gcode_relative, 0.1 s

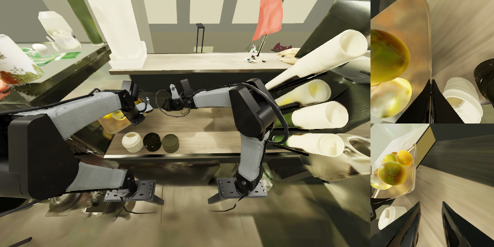R 411 110 132, 42 72 -56, 56 -69 -46, 41. L 322 271 123, 43 24 -87, -61 -64 -47, 3. Camera -82 7 553, 65 -1 -76, -2 -100 0

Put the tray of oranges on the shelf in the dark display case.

T1 G91 G1 X-2.6 Y-13.6 Z0.2 A0.0 B0.0 C0.0 S55.6
T2 G91 G1 X10.3 Y9.1 Z1.0 A0.1 B-0.2 C2.8 S0.0
